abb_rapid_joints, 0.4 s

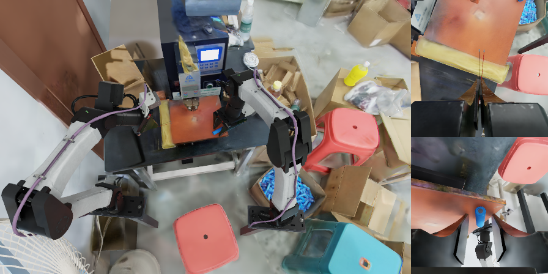R joints 28 116 101 -76 -10 83, 302 -65 106, -11 14 -98, -81 -58 1, 36. L joints -9 65 54 -39 36 33, 265 170 176, 42 -67 -62, -84 -54 2, 1. Camera -121 -33 861, 45 2 -89, 8 -100 1
T_ROB_R: MoveAbsJ [28.5,116.3,100.8,-76.3,-9.9,82.8], vmax, fine, tool0;
T_ROB_R: g_MoveTo 36.3;
T_ROB_L: MoveAbsJ [-9.5,65.2,54.3,-38.7,36.1,33.3], vmax, fine, tool0;
T_ROB_L: g_MoveTo 1.0;

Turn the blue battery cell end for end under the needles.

T_ROB_R: MoveAbsJ [28.5,116.3,100.8,-76.1,-9.9,83.0], vmax, fine, tool0;
T_ROB_R: g_MoveTo 0.0;
T_ROB_L: g_MoveTo 0.0;
